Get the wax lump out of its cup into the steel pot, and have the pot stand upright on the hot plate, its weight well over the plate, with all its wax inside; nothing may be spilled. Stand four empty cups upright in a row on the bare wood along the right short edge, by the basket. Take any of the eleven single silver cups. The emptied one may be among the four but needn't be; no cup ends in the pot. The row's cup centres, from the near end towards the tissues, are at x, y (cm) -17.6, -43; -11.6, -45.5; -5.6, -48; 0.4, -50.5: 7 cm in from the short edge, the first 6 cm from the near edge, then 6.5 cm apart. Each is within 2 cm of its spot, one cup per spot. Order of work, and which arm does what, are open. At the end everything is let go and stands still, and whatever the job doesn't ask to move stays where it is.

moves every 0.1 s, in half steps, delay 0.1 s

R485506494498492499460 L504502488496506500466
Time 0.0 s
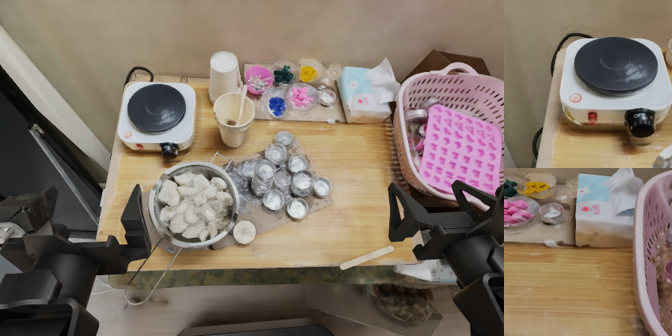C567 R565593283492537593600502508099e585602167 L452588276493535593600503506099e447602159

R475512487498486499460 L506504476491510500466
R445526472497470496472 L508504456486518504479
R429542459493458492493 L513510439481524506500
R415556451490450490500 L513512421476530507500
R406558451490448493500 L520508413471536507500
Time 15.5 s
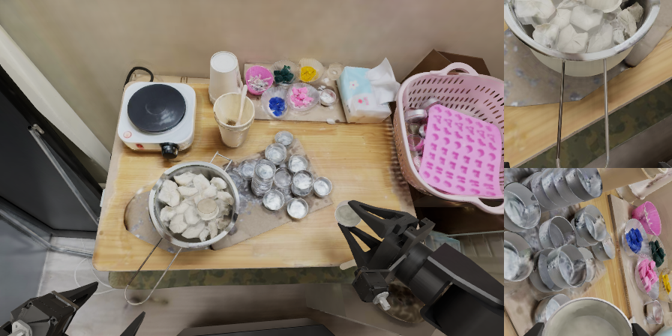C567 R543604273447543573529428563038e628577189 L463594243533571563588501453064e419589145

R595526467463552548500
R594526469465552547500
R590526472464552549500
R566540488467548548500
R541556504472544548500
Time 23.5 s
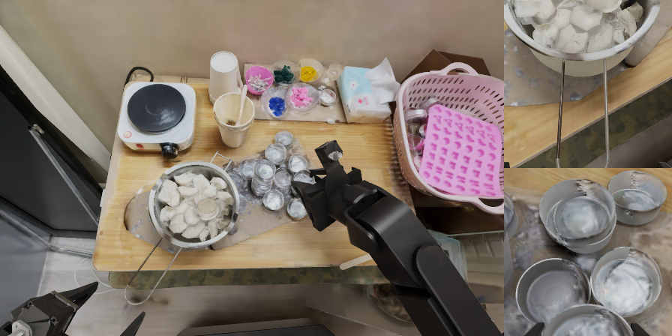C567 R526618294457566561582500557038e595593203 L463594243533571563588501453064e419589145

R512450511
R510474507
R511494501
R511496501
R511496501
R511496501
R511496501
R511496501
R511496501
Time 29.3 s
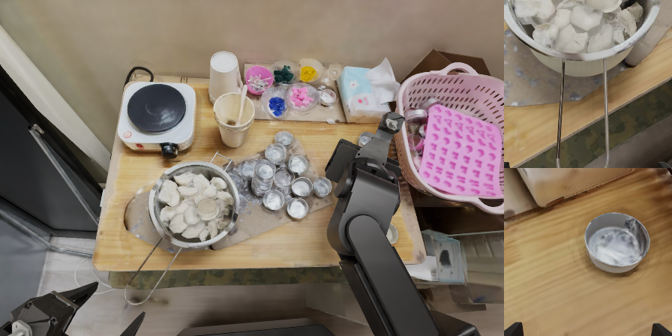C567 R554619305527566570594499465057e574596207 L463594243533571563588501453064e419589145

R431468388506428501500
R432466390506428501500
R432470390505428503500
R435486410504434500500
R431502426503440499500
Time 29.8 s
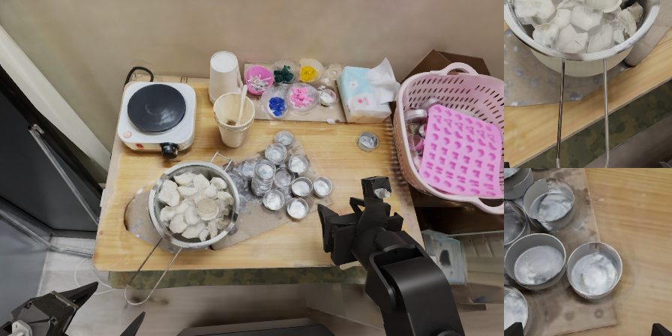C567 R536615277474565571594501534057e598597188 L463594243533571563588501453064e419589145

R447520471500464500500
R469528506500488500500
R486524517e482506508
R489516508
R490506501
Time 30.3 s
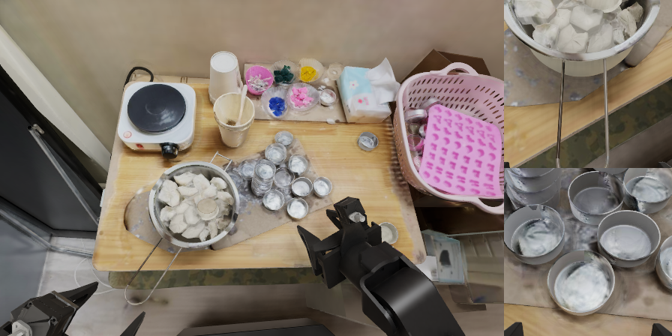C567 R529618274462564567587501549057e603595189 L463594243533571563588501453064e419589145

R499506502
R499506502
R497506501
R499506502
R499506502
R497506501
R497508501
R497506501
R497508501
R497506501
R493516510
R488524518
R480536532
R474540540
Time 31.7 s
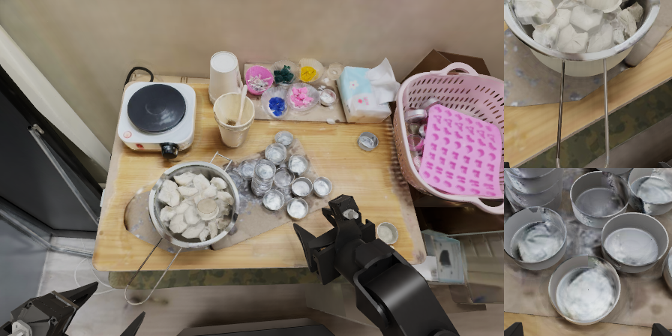C567 R528620276462564567588501548057e601595189 L463594243533571563588501453064e419589145

R477538533
R481532519
R487520507
R489512503
R488506501
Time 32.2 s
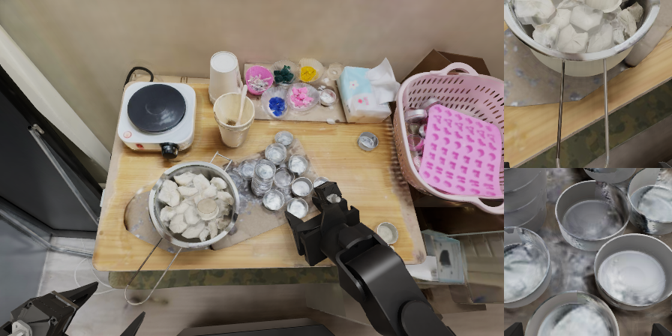C567 R526625282463564567588500548057e597596194 L463594243533571563588501453064e419589145

R488504501
R488504501
R488504501
R488504501
R488504501
R488504501
R491502500
R496500500
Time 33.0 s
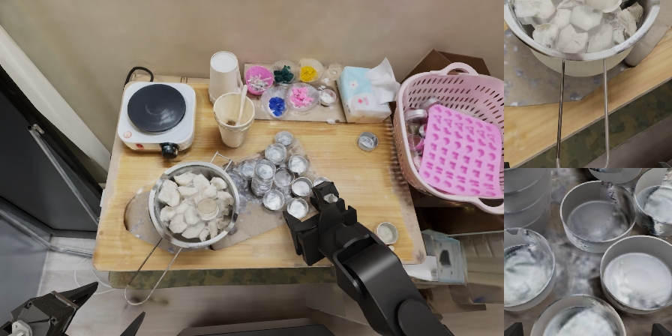C567 R525626282463564567588501548057e597596194 L463594243533571563588501453064e419589145

hold
hold
R498500499500498500495
R498502499500498500495
R502500501500500500492
R502502501500500500492
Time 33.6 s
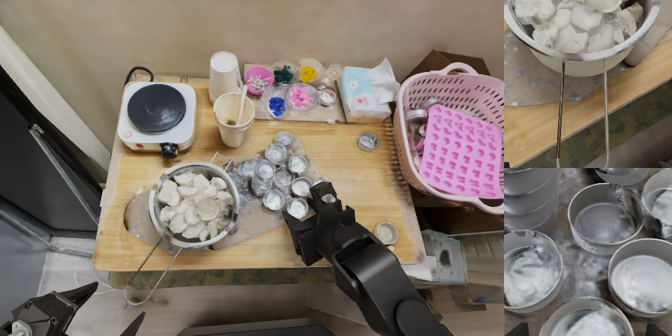C567 R525626282462564567587501549050e597596194 L463594243533571563588501453064e419589145

R502500501500500500492
R502502501500500500492
R502502501500500500492
R503502499498500499492
R503502499498502499492
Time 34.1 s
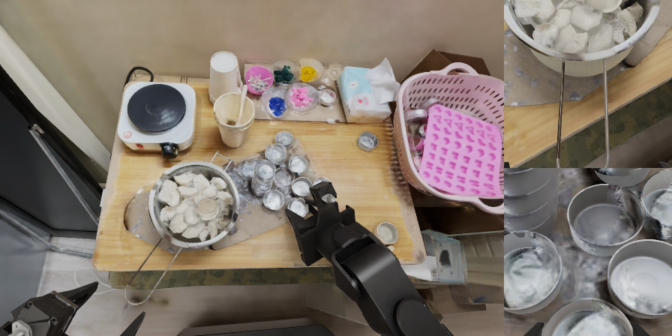C567 R525626282462564567587501549038e597596195 L463594243533571563588501453064e419589145

R502500501500500500495
R500500500500500500495
R503474499500500500506
R503448499
R505430503
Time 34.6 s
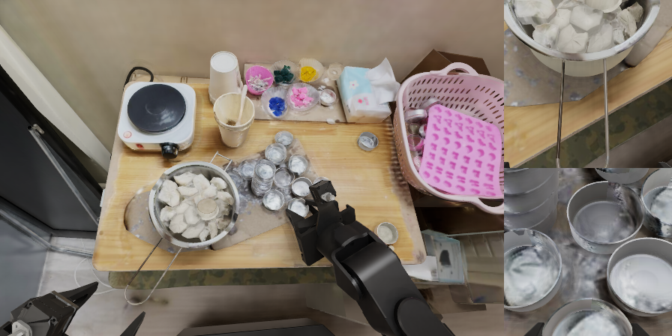C567 R524624281463567565587501549037e597595195 L463594243533571563588501453064e419589145

R506420510505500503500
R512446511506502501500
R513470509506502501500
R513492500
R513492500
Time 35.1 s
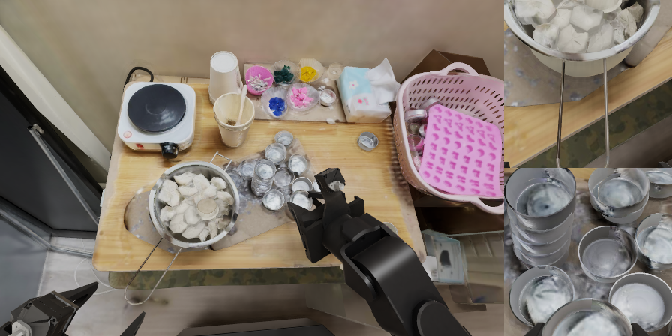C567 R524615282462565566587501550037e597595197 L463594243533571563588501453064e419589145

R513492500
R512492502
R511492501
R511492501
R511492501
R511492501
R511492501
R511494501
R507498499
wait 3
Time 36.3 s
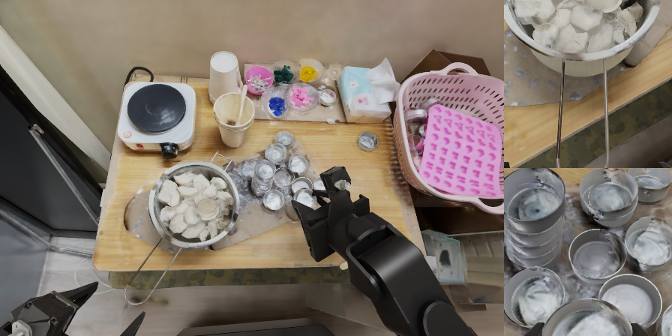C567 R525614283462564567587500549037e597595197 L463594243533571563588501453064e419589145

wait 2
R512502504500508500500
R521504507500518500500
R542504516500538500500
R550506520499552502500
R551506523499560506500
R563512527497566505500
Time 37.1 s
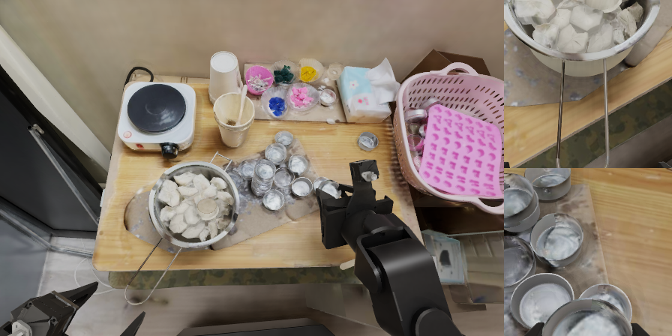C567 R538613288487563577598498518037e593597194 L463594243533571563588501453064e419589145

R571524529494568503500
R570524531495568502500
R565526544496564503500
R563532552498558504500
R548550551496534500500
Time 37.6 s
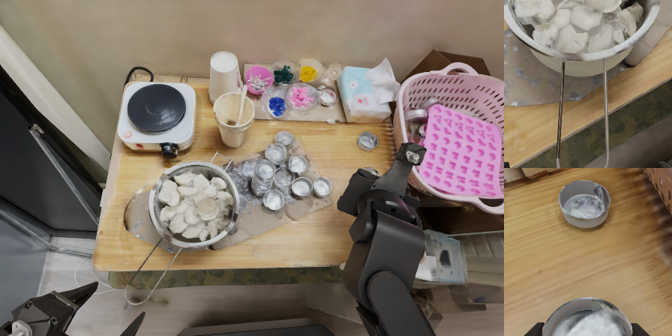C567 R559615295531563571591501459037e577600197 L463594243533571563588501453064e419589145

R530566546493512501500
R513564526491502500500
R504550514494502499500
R489526508
R485514506
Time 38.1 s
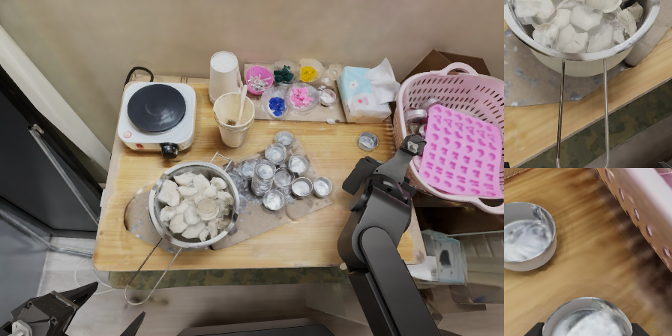C567 R567626303540563566586500448037e573598203 L463594243533571563588501453064e419589145

R483504507
R484504505
R484504505
R484504505
R484504505
R484504505
R484504505
R487504502
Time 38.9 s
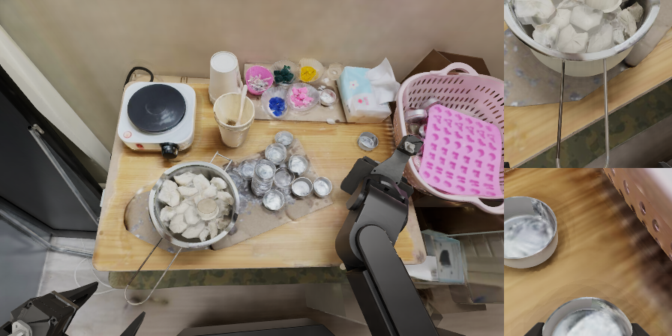C567 R566626303540564566586500448037e572598203 L463594243533571563588501453064e419589145

R495502502
hold
hold
R497502501500500500521
R497502501500500500521
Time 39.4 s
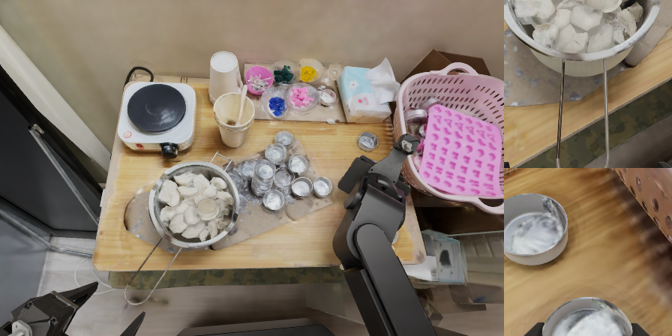C567 R565626303539564566586500449044e571598204 L463594243533571563588501453064e419589145

R493488492499500502514
R487474482
R468448467501490498500
R445436450501478498500e533506472
R421448439497456501500e552508462
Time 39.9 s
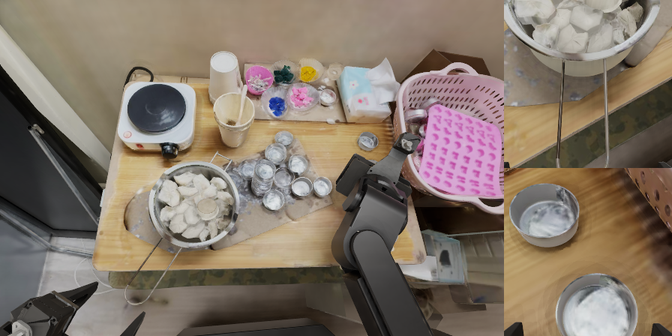C567 R557621297534568565589500454057e573598202 L463594243533571563588501453064e419589145

R416456441496440498500
R409464437496436500500
R399466434495434502500
R401464435495434502500
R404468434493434501500
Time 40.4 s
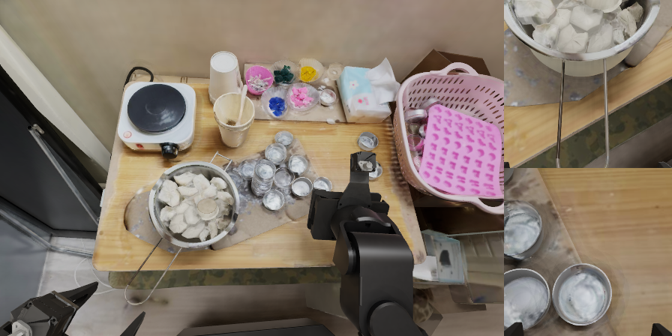C567 R533614283495574567600499509057e583599197 L463594243533571563588501453064e419589145

R413490455496444500500
R420508479497452501500
R453520506498474499500
R488530523498494495500e490498515
R501528512
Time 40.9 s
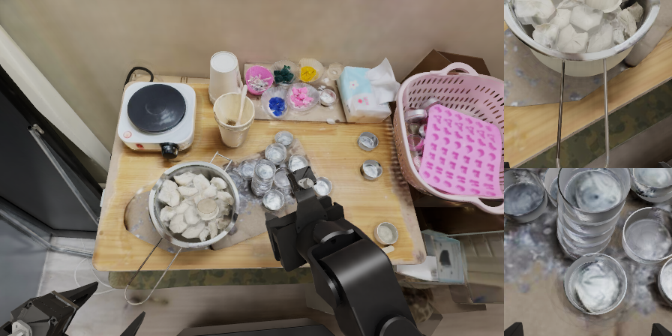C567 R516614278472576559591501542057e587597201 L463594243533571563588501453064e419589145

R501514503
hold
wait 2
R498510508
R496520516
R491536525
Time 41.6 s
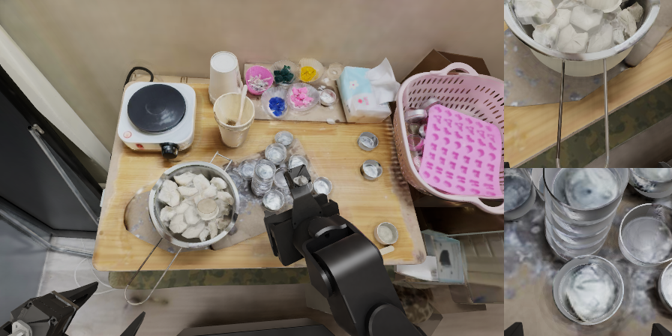C567 R516619280473577558591500541057e585597201 L463594243533571563588501453064e419589145

R486542534
R489538528
R493530517
R498516508
R498506504
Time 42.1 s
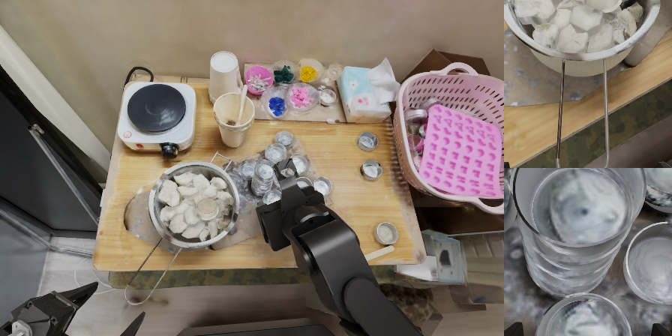C567 R514626285474577558591500541057e582596204 L463594243533571563588501453064e419589145

R498498504
R496496503
R496496503
R496496503
R497498501
R497498501
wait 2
R497498501500500500495
R499498502502500501495
R497498501502500501492
R500500500500500500492
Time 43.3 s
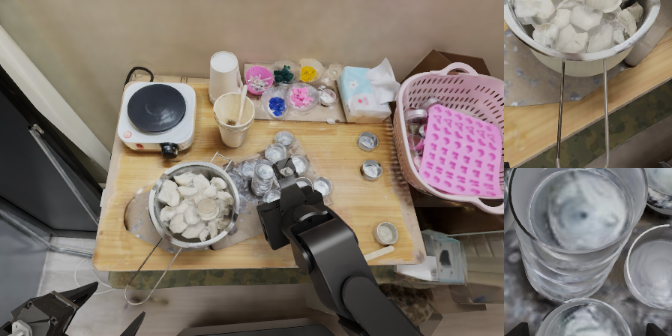C567 R514626286474577559591500541051e582596204 L463594243533571563588501453064e419589145

R501502498500500500492
R500500500500500500492
R501502498498500499492
R501502498500500500492
R500500500500500500492
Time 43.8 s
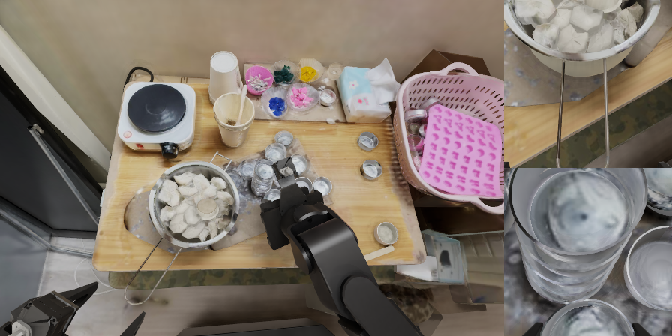C567 R514626286474577559591500541039e582596204 L463594243533571563588501453064e419589145

R501502498498500499495
R500500500500500500495
R500474500500500500506
R501448498
R502430501
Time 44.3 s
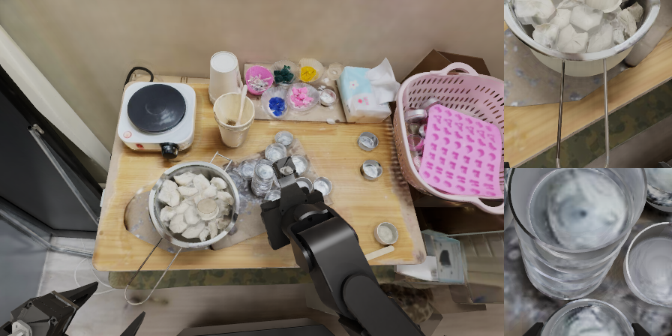C567 R514625285474578556591500541039e582596205 L463594243533571563588501453064e419589145

R507422508508500502500
R508448507506500501500
R509472505
R511492501
R512494502
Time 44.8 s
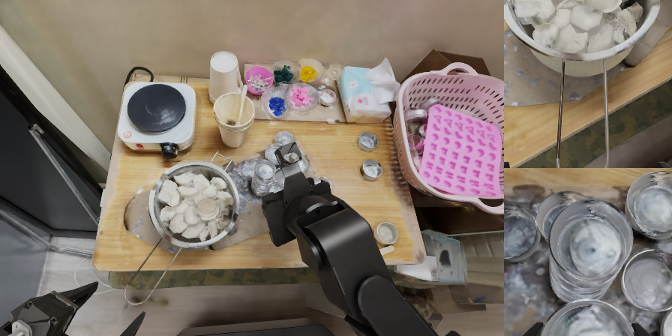C567 R513615285473577557591501542039e582595207 L463594243533571563588501453064e419589145

R512494502
R512494502
R511494501
R511494501
R506496501
R506496501
R504496500
R504496500
R504496500
R504496500
R504496500
R506496501
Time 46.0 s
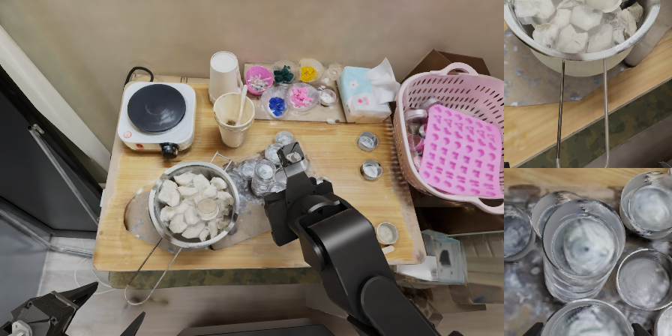C567 R514614285473577558591501542039e583595207 L463594243533571563588501453064e419589145

R504498500
hold
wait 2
R519500499500504500500
R536502497500508500500
R575504491500518500500
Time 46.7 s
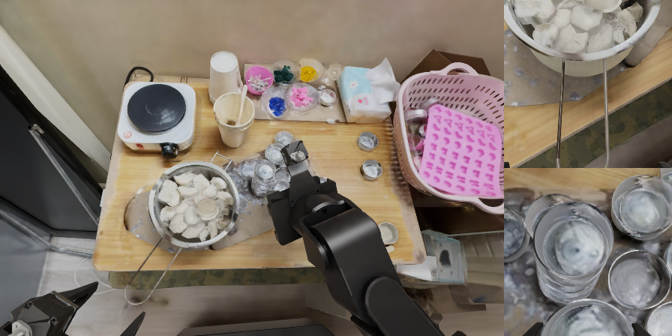C567 R516613286474576559592500540039e584595206 L463594243533571563588501453064e419589145

R601512482498524499500
R622512477498528499500
R627506480500530500500
R630504479500532500500
R630506479499532502500
